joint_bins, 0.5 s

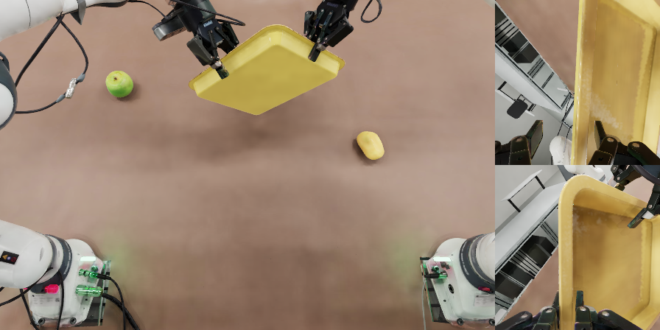R joints 20 27 4 -82 45 75 -91, 425 -109 353, -71 44 -55, 70 56 -45, 14. L joints -16 24 -16 -90 -43 86 -94, 401 69 334, -66 -52 -54, 75 -45 -48, 58. Camera -94 17 1029, 35 2 -94, 0 -100 -2

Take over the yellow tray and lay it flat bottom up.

128 128 128 128 128 128 128 0 128 128 127 128 129 129 128 176
